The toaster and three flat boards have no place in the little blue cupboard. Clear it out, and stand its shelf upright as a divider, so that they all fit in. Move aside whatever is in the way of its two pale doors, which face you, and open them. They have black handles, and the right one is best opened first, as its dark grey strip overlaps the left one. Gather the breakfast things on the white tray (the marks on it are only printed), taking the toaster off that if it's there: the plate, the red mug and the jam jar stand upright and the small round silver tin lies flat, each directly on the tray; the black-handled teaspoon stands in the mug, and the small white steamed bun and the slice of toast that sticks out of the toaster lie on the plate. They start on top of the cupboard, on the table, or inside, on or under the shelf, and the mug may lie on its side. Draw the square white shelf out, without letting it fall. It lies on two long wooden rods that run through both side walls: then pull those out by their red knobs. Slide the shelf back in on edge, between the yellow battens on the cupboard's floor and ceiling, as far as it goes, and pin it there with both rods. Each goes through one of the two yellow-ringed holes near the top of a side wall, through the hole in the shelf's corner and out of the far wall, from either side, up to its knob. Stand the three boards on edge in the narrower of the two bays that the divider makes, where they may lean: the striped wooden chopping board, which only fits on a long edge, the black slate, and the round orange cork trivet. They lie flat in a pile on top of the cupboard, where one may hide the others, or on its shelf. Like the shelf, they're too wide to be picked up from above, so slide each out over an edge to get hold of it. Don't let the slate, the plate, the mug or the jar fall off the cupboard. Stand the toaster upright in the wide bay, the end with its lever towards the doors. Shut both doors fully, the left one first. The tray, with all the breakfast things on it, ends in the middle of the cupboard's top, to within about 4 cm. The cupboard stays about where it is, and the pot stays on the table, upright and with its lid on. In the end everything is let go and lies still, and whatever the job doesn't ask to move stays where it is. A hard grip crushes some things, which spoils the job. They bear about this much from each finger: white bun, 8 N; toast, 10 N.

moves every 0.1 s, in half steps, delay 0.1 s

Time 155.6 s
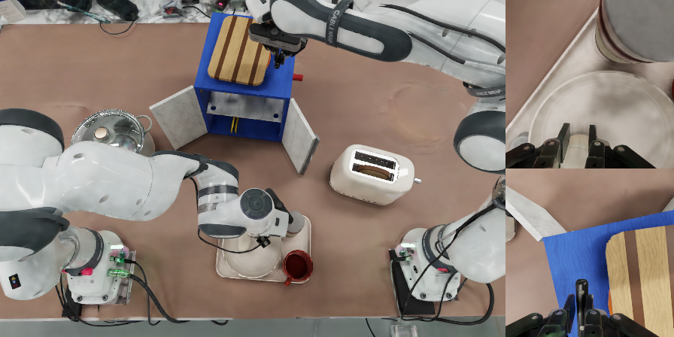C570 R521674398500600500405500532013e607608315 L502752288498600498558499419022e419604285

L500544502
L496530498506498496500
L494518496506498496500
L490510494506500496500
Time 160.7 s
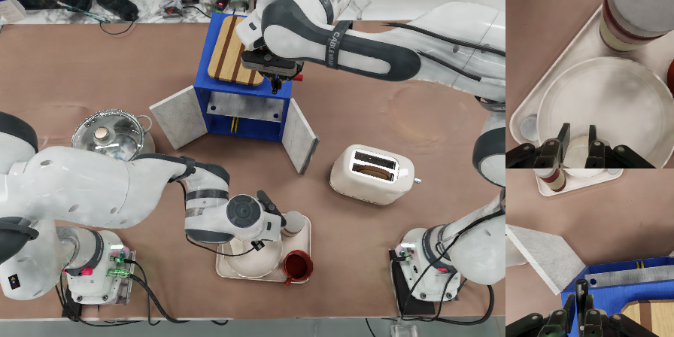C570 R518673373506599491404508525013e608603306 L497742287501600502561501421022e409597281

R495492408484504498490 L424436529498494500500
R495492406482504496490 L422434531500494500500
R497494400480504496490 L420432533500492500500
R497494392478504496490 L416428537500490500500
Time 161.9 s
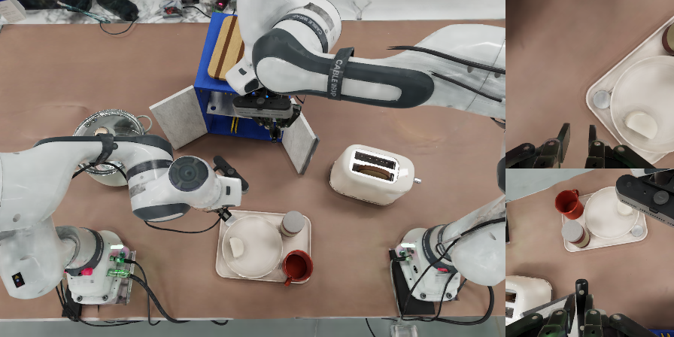C570 R517675336513594469403519517013e610599299 L473720304502600507572503431022e375590269

R507500412476500496490 L430442525498494496500
R509502410476500496490 L428440525498494496500
R511502404472498496490 L426438523500494496500
R513504394468496496490 L420434529500492496500
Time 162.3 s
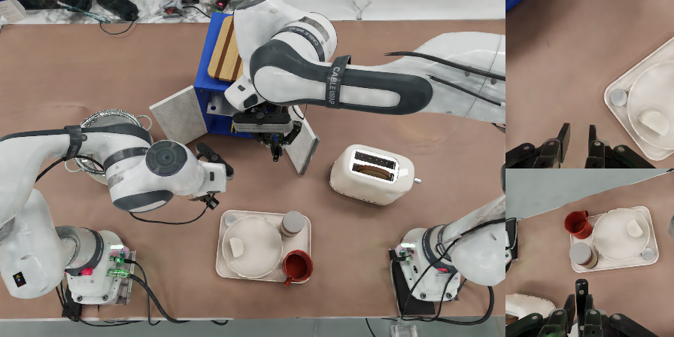C570 R518677325516590459404523513013e610599298 L465713310503600508576503435022e365592264

R511500412474498498490 L432444523500494496500
R513504412472496498490 L430442525500494496500e417532433
R515504408468494500490 L426440529502494496500e421536429
R519506398464494500490 L420436533502492496500
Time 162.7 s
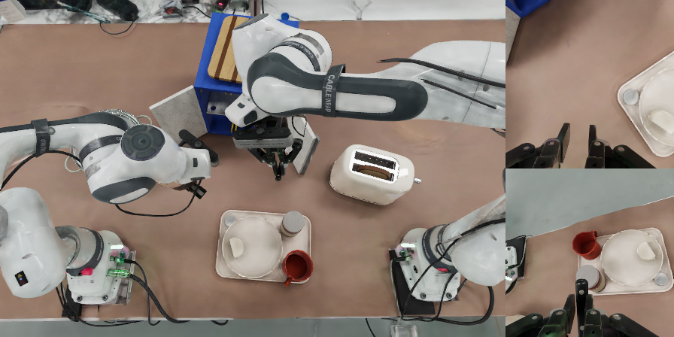C570 R519680312520584449404527508013e610598298 L457706315504600509580502440022e355594259

R515502418470494500490 L432446523500494496500
R517504418470494500490 L430444523502496496500
R517502412468494500490 L428444525502494496500
R517504402464494500490 L422438531502494496500
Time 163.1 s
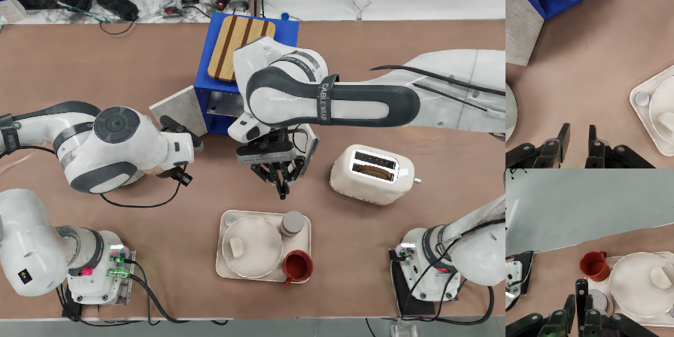C570 R522684301523576439404529500013e610598297 L449698320505599510583502444022e348598252

R513502422470496500490 L432448525
R513506420470496500490 L432446527502496498500
R513508416468496502490 L430442529504496498500
R513512406464494504490 L424436533504494498500
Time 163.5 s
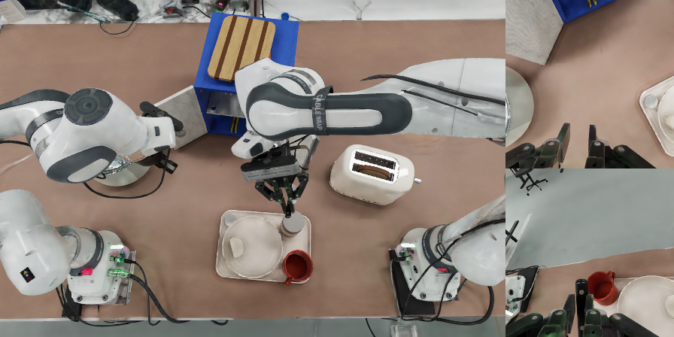C570 R525687290526567430405530493013e610598297 L441692326505599511586501449022e343602247

R509508424470496504490 L436444525
R509514426474496508490 L434440525502496498500
R509520424474498512490 L432438527504494498500
R511526414472498514490 L426432533504494498500
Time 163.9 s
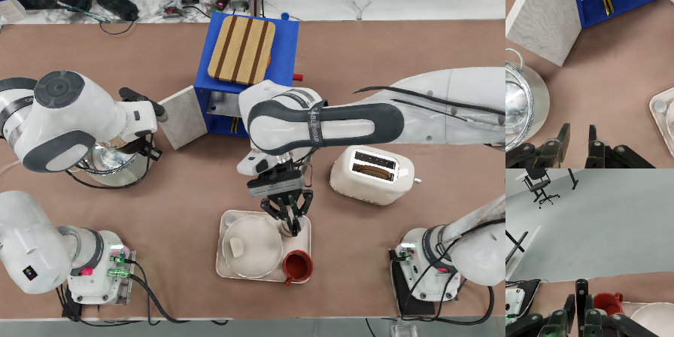C570 R529692279528559424405527486013e610598296 L433685331506599513588501453022e340605243

R509518430478500512490 L440442525
R513522430480500514490 L438440523502496498500
R515524430482500520490 L434438525502496498500
R519526426482502522490 L430436529502494498500
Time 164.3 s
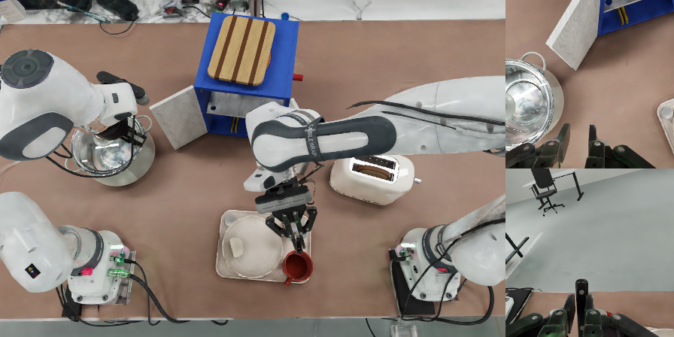C570 R532698269527552419404520481013e610598296 L425678337506599515591501458022e339607239

R519518436486502520490 L438442521
R519514444490502518490 L456458507
R513508450492504518490 L472474496
R509504454492504516490 L484484490
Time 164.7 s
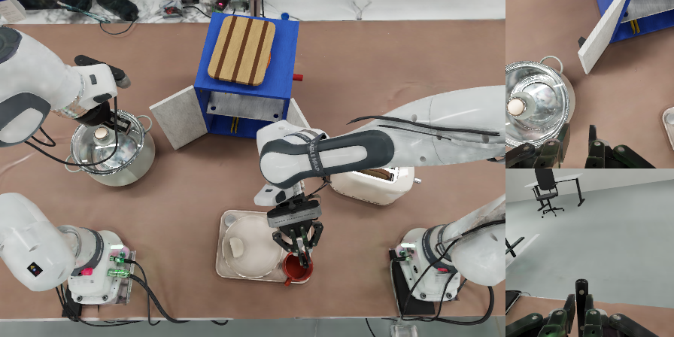C570 R536705261524549416403511479013e610597294 L419673341507598516592500462022e339609237

R504502460492504514490 L486488488
R502498464494504512490 L486488488
R496494468494504512490 L486488488
R494492472494504512490 L488488490
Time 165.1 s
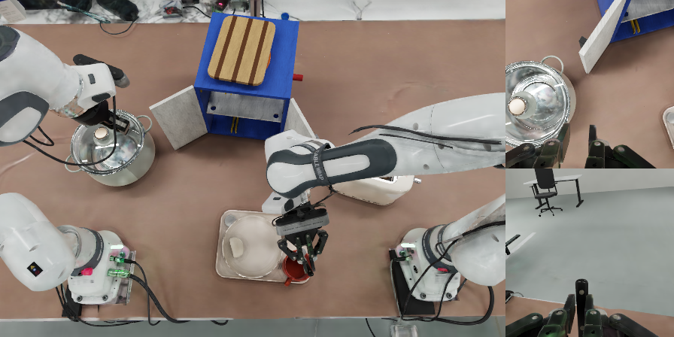C570 R539708257522549415403506479013e611597292 L418672341506599516592500460022e338609237

R494490472494504510490 L490490492
R494490474494504510490 L496494494
R494488474494504510490 L500498496
R490486476496504508490 L502502496
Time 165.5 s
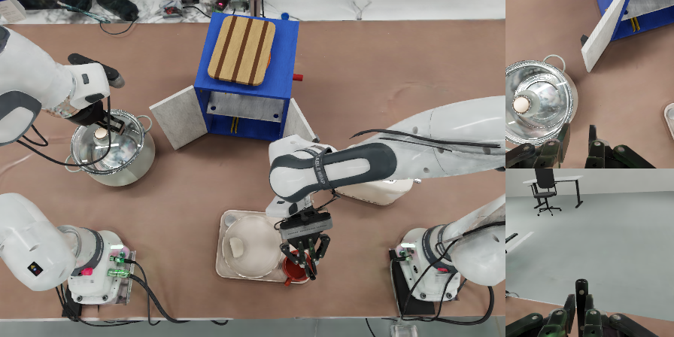C570 R540710255520548414402503478013e612596292 L417670340507598516591501459022e338610235

R488482480496504506490 L504504498
R486480484498504506490 L504506498
R484478486498504506490 L504506498
R484478486498504506490 L504506498
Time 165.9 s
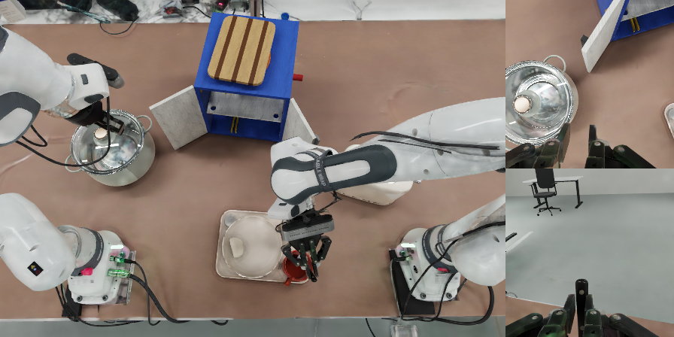C570 R540710255520548414402502478013e612596291 L417670340506598516591501459022e338610235

R484478486498504504490 L504504498
R490482490 L504504500
R494488494 L504502500
R498494500 L504502500
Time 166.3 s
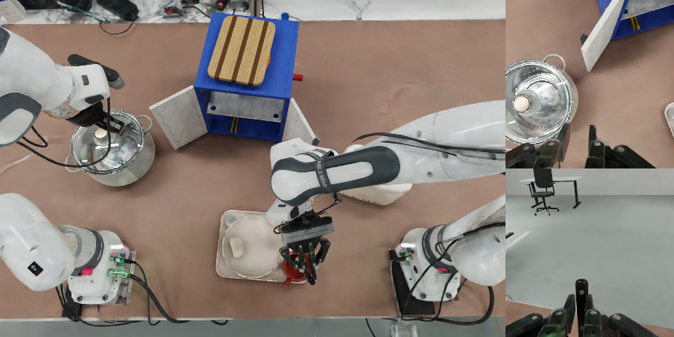C570 R539708252518548414402500479013e613596290 L417671340506599516591501459022e338610235

hold
hold
hold
hold
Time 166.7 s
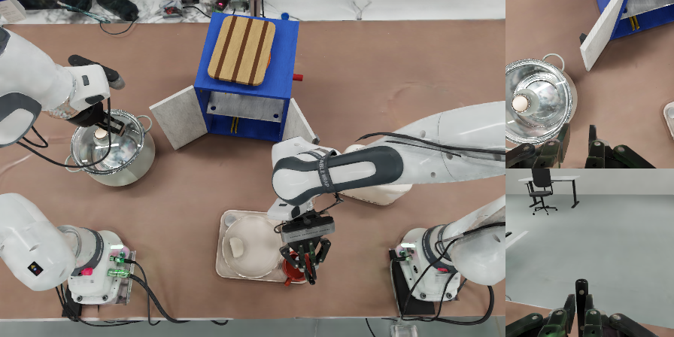C570 R539708253517548414402500480013e613595290 L417671339507599516591500459022e338610235

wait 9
R498518498
R498536498
R498552498
R498564500
R500570500
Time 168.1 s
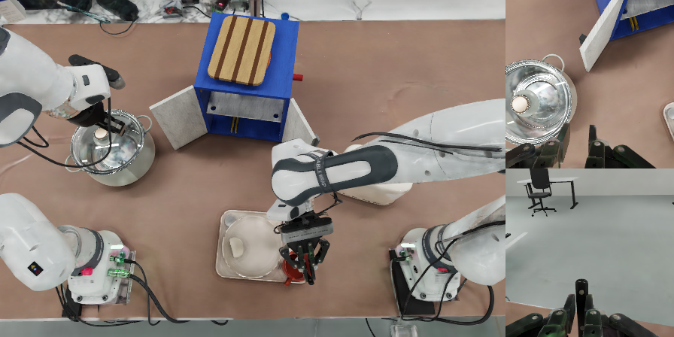C570 R538712253517547413402501482013e611597293 L417671340507599516591500459022e338610235

R502572500
R506574502502494504490
R508570504502492504490
R510556506504492504490
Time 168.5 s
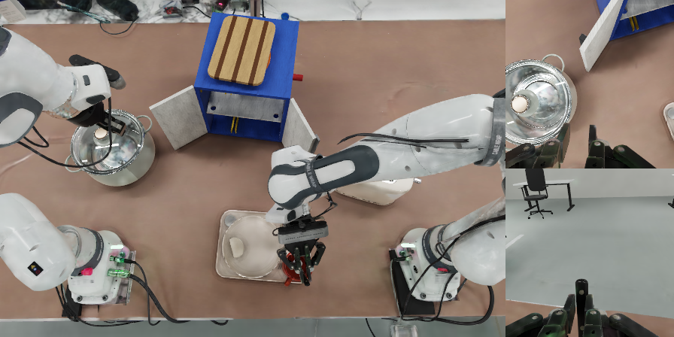C570 R537721252515545412401501484013e606600298 L417671340507599516591500459022e338610235

R510550508504492504490
R510546510506492504490
R510540512506490504490
R510538512506490504490
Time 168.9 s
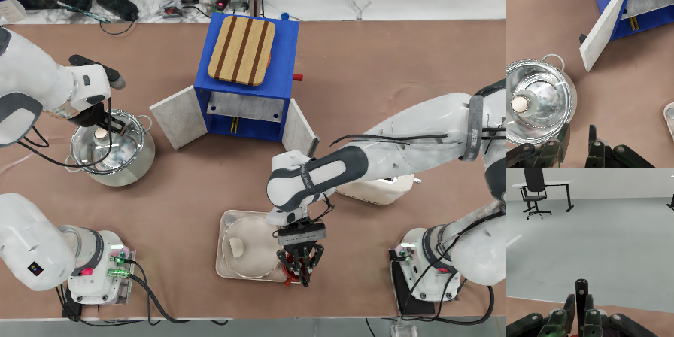C570 R537726251515544412401501484013e603603301 L417671340507599516591500459022e338610235

R508536510506490504490
R506534512506490504490
R506534512506490504490
R506534512506490504490
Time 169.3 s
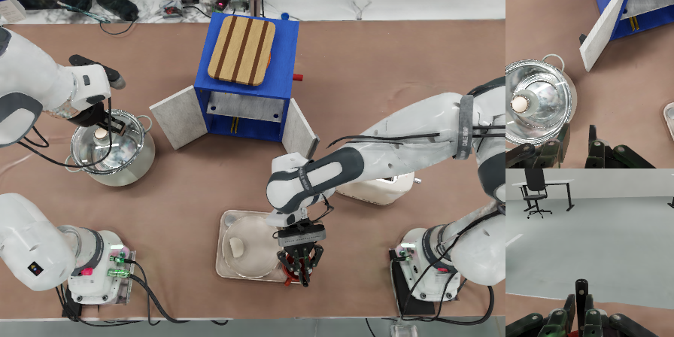C570 R538728251515545412401502484013e602604303 L417671340507599516591500459022e338610235

R504532514506492504490e490516522
R504530514504492504490e490516522
R504524512504492504490
R504518512504492504490
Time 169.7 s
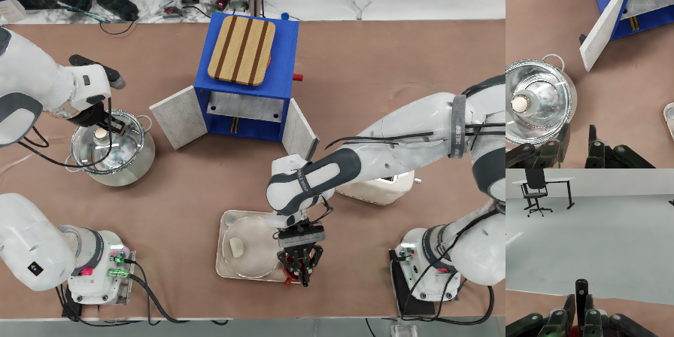C570 R538731251515545412401502484013e601605304 L417671340507599516591500459022e338610235

R502514512504492506514
R502512512504492506514
R502510512504492506514
R502510514504492504507
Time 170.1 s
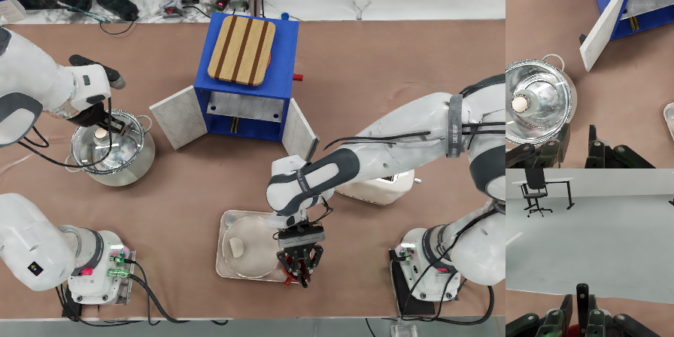C570 R538732251516546413401502483027e601606305 L417671340507599516591500459022e338610235

R502508512502494504500
R500506506
R500504502
hold
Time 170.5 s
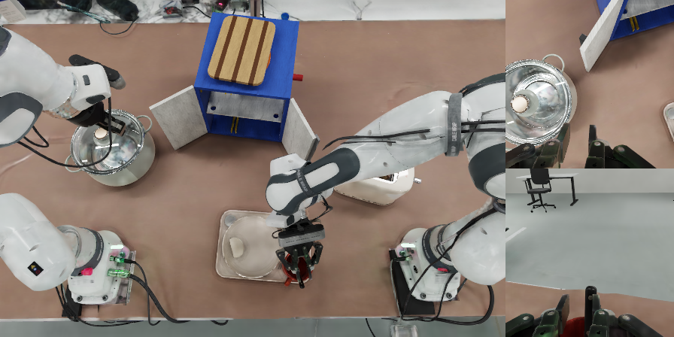C570 R538733253517547413402500481027e601606305 L417671340507599516591500459022e338610235

hold
hold
hold
hold
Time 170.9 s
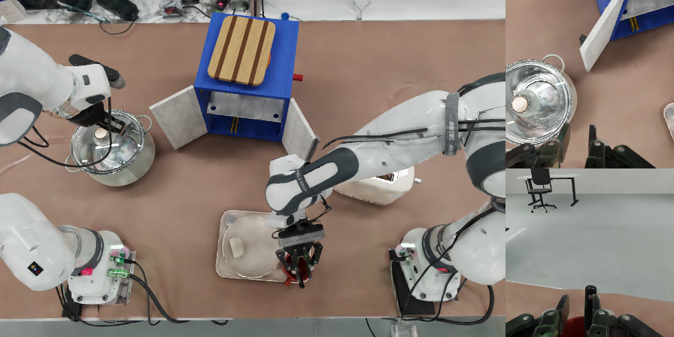C570 R538733253517547413402500480027e601607306 L417671340507599516591500459022e338610235

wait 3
R498486520
R494474538
R489460556
R491450564
R505436564502506494500
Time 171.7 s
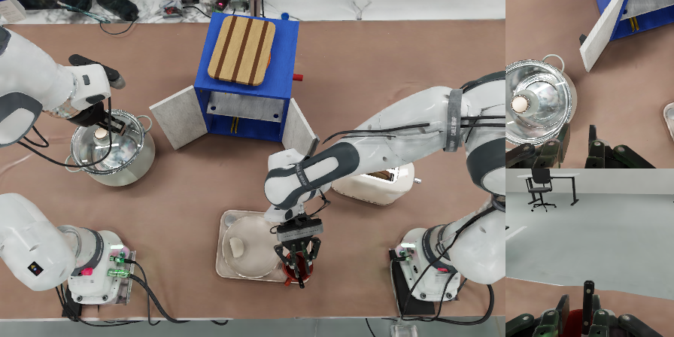C570 R536730258517546413402498480027e602606306 L417671340507599516591500459022e338610235

R519426560506510492500
R554404541512522486500
R584386523518534482500
R608374507520546478500
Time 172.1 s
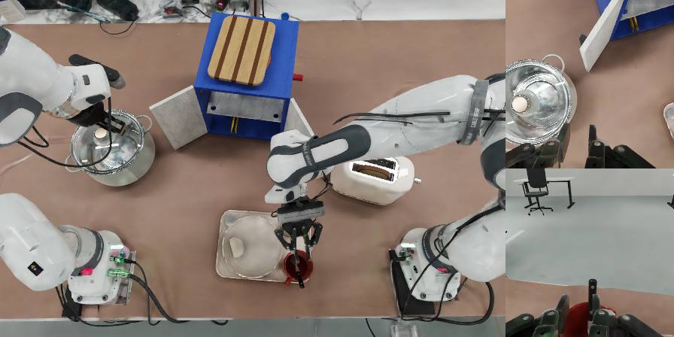C570 R539719267513546412401502486027e610600300 L417671340507599516591500459022e338610235

R624370497524552480500
R628372495528554480500
R624374495530556482500
R614378495528558484500
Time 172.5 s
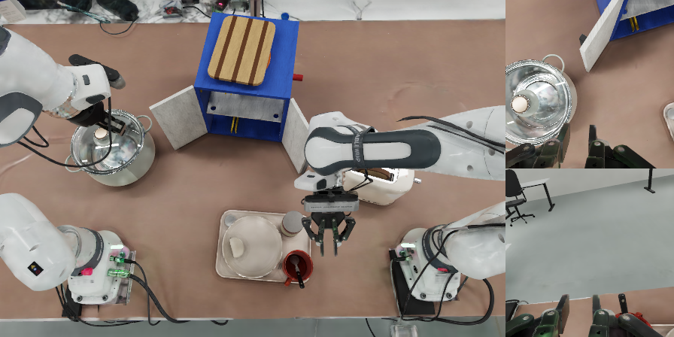C570 R556701268502554416402516508027e629592272 L417671340507599516591500459022e338610235

R604380493526560488500e665584212
R580396499524560488522e633604252
R558410505524558488522
R536428510522556486521
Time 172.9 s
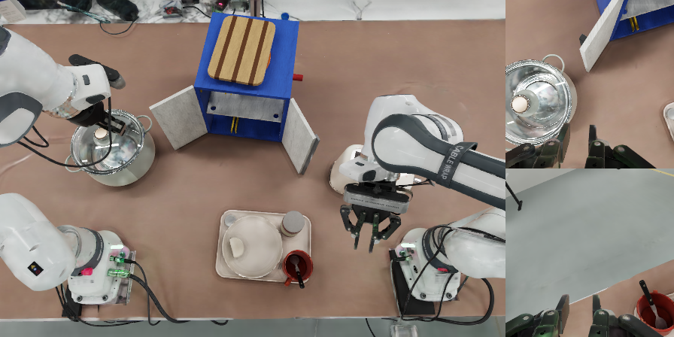C570 R570686270489566425410524535038e647599239 L417671340507599516591500459022e338610235

R524438516520552484510
R518444522520548482500
R516448526518546480500
R514452530518546478500
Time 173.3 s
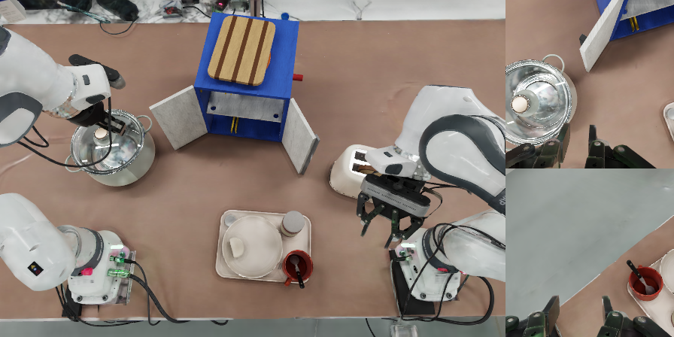C570 R573679275480576438424528559048e652610222 L417671340507599516591500459022e338610235

R512450534518544476500
R514452538520544476500
R514458540520542474500
R515470546522542474500
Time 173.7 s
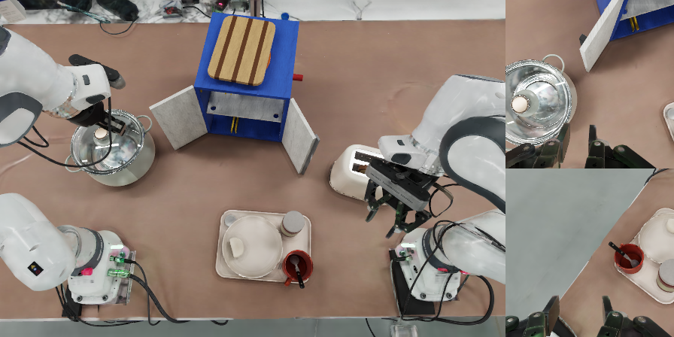C570 R574674282478584450444531577048e650615216 L417671340507599516591500459022e338610235

R517482550522542472500
R523502560522540472500
R525516570522538474500
R519516558518530482500
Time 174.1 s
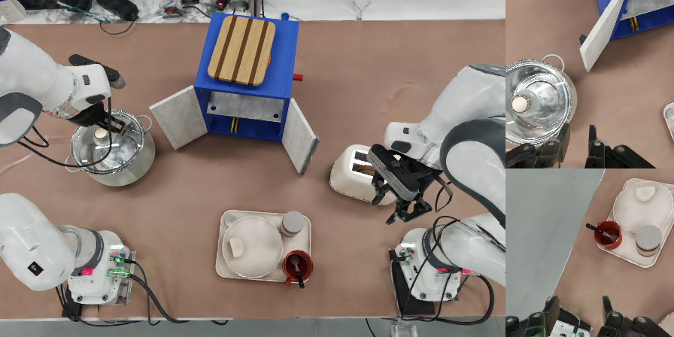C570 R578675291484592463465530589048e644618213 L417671340507599516591500459022e338610235

R519520558516528482500
R521524562518530482500
R519522554516526484500
R521528558516528482500e472504500
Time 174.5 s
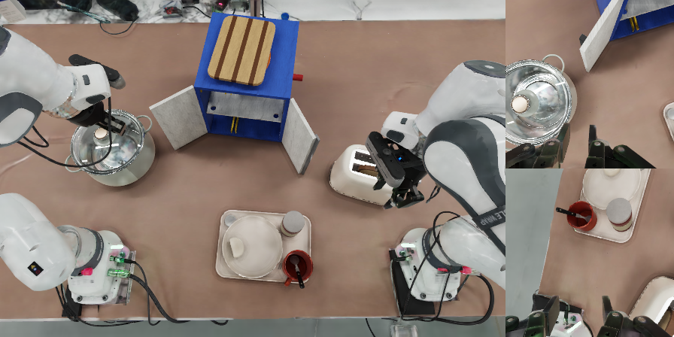C570 R581680301490596473481525595048e637619212 L417671340507599516591500459022e338610235

R525534564516530480500e468500504
R521532556512526484500
R521534558512528484500
R521536564512530482500
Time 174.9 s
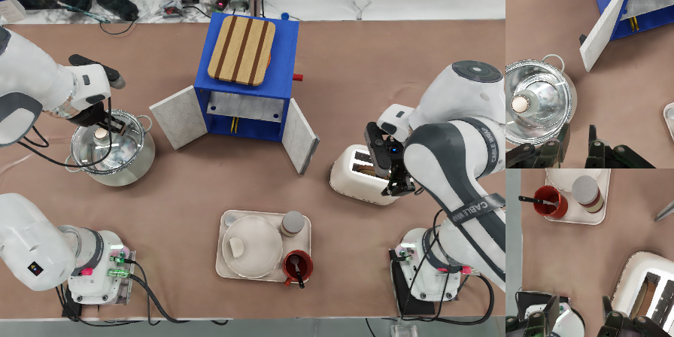C570 R585685311498598482497517598048e630619213 L417671340507599516591500459022e338610235

R519532558510526484500
R519534562510528482500
R521536566512530482500
R517530558512526484500
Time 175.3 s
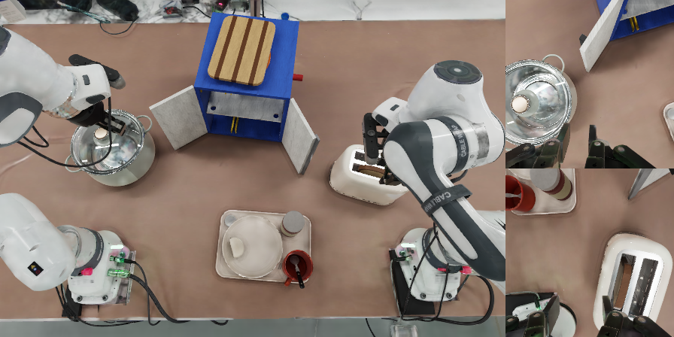C570 R589692321507599489512510599048e623618215 L417671340507599516591500459022e338610235

R517532554510524486500
R515530548510522486500
R513528544510522488500
R508522536508518492500
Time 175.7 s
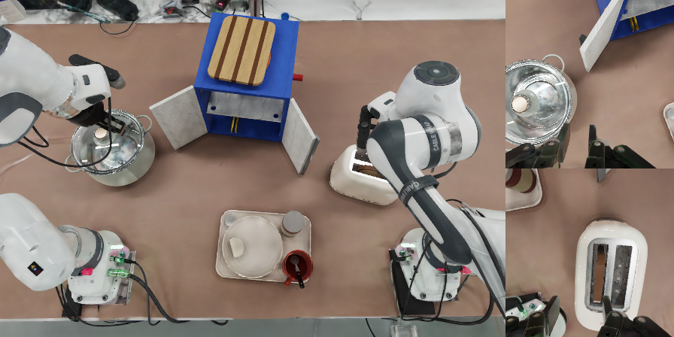C570 R593697329515599494524502597048e616617219 L417671340507599516591500459022e338610235

R506522522504512496500e494484518
R502520510502508500500
R500520502502506502500
R498514500
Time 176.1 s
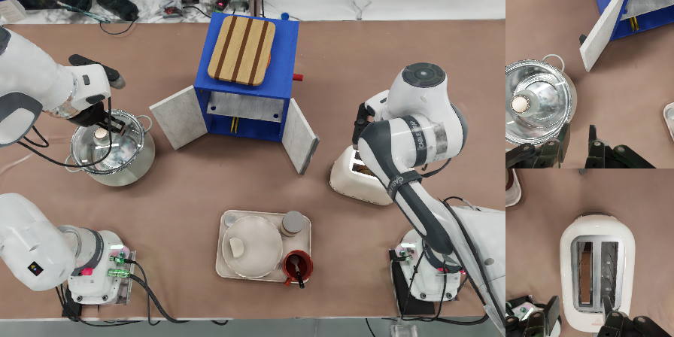C570 R594701332518598495528500596048e613616221 L417671340507599516591500459022e338610235

R498514498
R496514496
R496516496
R494518494
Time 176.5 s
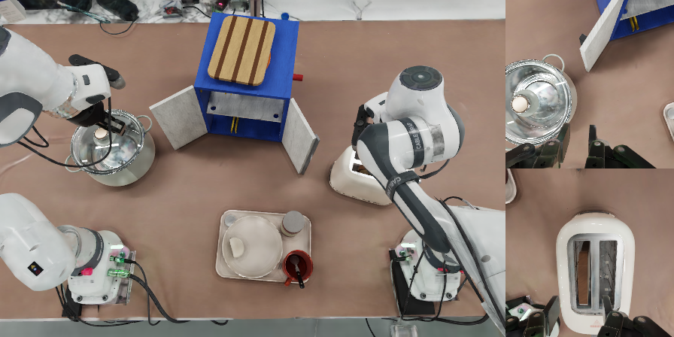C570 R595703332519598496528499596048e612616222 L417671340507599516591500459022e338610235

R492518494500504506500
R490512494500504506500
R486508494500504508500
R486504496500504508500
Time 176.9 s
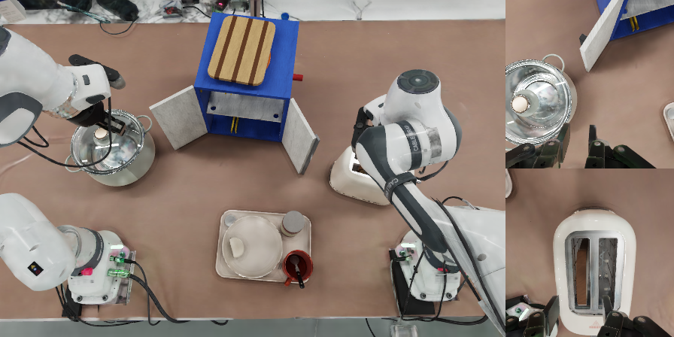C570 R596705332520598495528499596048e612616222 L417671340507599516591500459022e338610235

R484502496500504508500
R486502496500504508500
R486500496502504508500
R486500494502504508500
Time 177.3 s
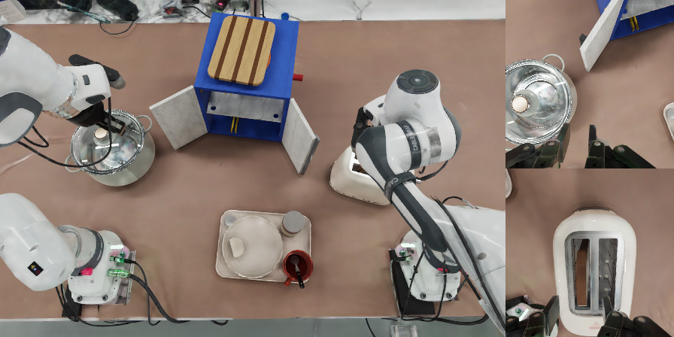C570 R596705333520598495528499596048e613615222 L417671340507599516591500459022e338610235

R486500494500502508500
R490500494500500506500
R494500496
hold
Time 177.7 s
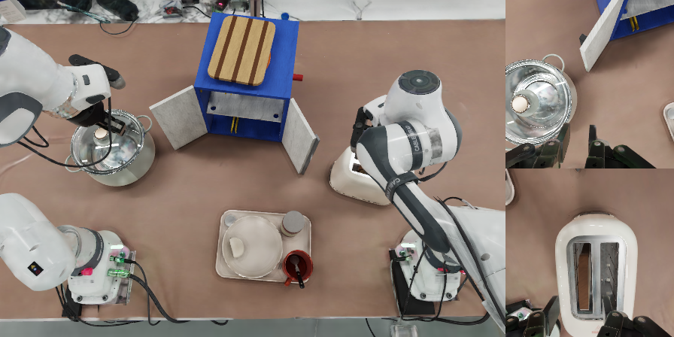C570 R594705332517598496529499596048e613615222 L417671340507599516591500459022e338610235

hold
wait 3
R506516496
R510532492
R512546492
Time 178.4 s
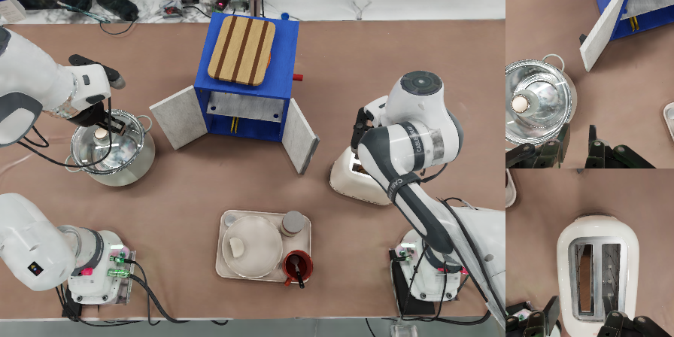C570 R594706331516599495530500596048e614615222 L417671340507599516591500459022e338610235

R512554492
R510544494
R508538496
R506532498
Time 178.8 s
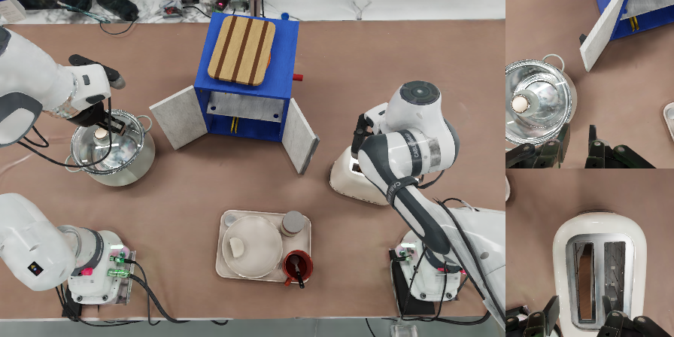C570 R596713330516599495530500595048e615614222 L417671340507599516591500459022e338610235

R504528500
R502526500
R502524498
R502520498
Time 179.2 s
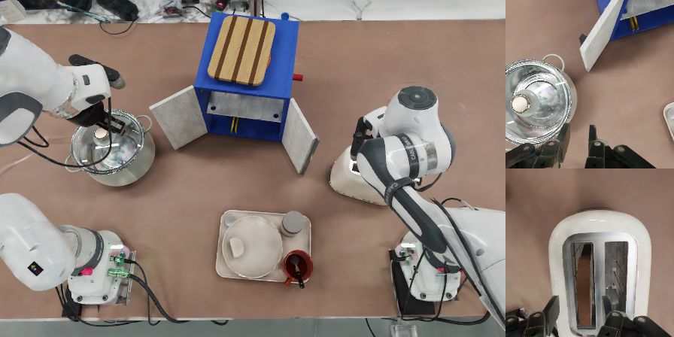C570 R596716330516599495530500595048e615614223 L417671340507599516591500459022e338610235

R504520500
R504520500
R504518500
R504518500e482508500
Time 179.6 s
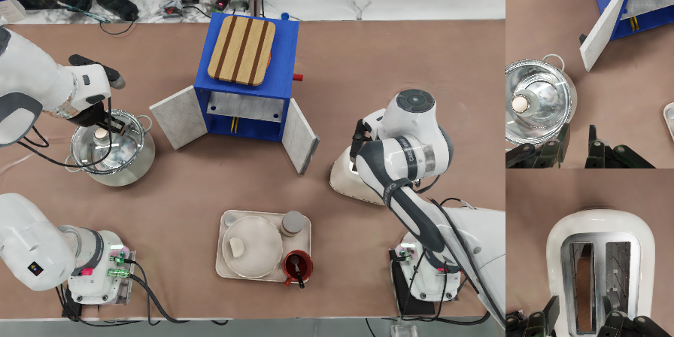C570 R597719330516599495531500595048e614613224 L417671340507599516591500459022e338610235

R502512500e482510498
R502508502
R504504504500496498473
R506502506500496498473
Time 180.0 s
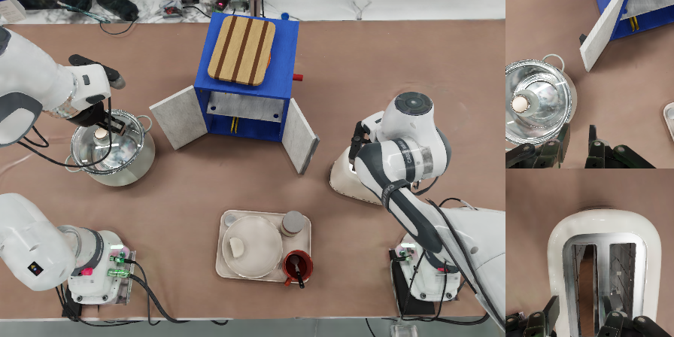C570 R596720329516599495531500595048e614613224 L417671340507599516591500459022e338610235

R506502506500496498473
R506502506500496498487
R506500506
R504498506
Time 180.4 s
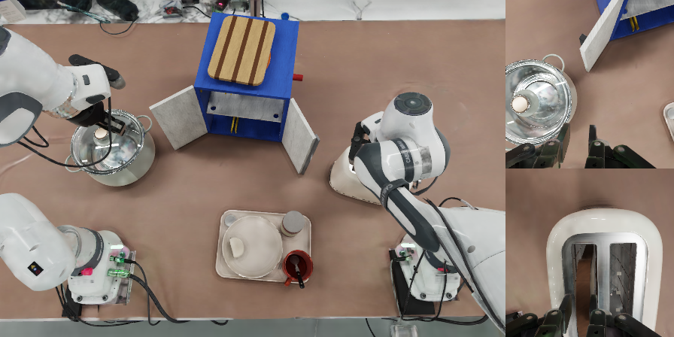C570 R597721330516599494529501596021e613613224 L417671340507599516591500459022e338610235

R500496504
R498494502
R496494502
R496494502
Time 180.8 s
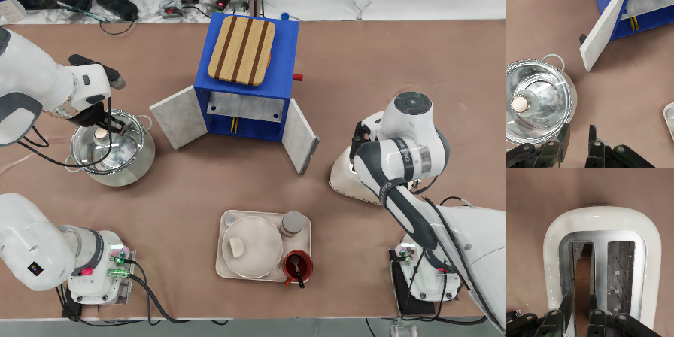C570 R597721330516599494529501596021e612613224 L417671340507599516591500459022e338610235

R498496502
hold
hold
hold
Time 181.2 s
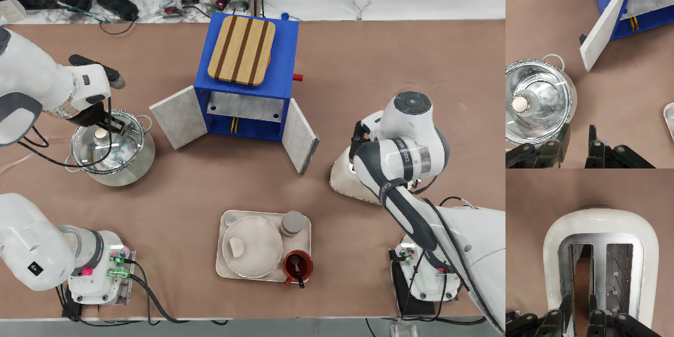C570 R597720331516599495529500596021e612614224 L417671340507599516591500459022e338610235

hold
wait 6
R500500498500500500495
R500500498500500500495
R500500500500500500495
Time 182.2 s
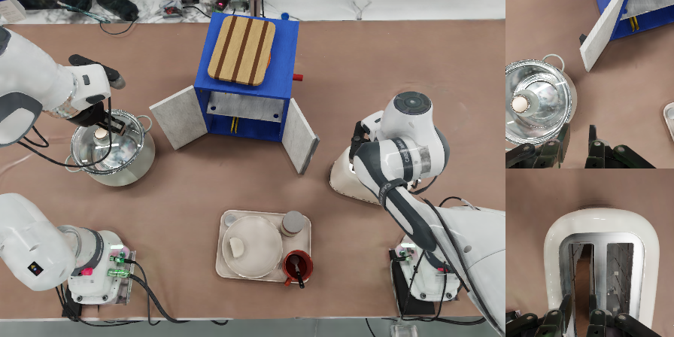C570 R597720330516599495529500596017e612614224 L417671340507599516591500459022e338610235

hold
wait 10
R500500500500500500505
R500500500500500500505
R500500500500500500505
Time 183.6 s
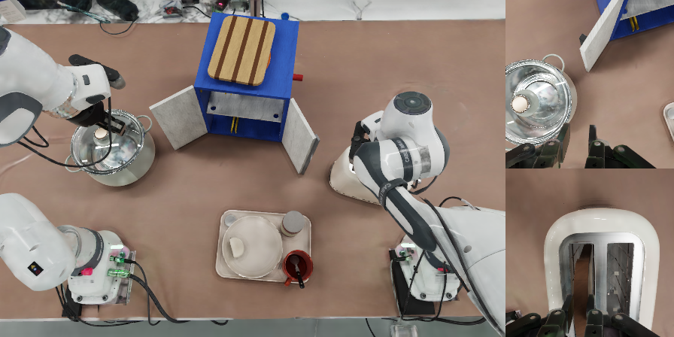C570 R597720330516599495529500596021e612614224 L417671340507599516591500459022e338610235

hold
hold
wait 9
R500500500500500500511
R500500500500500500511
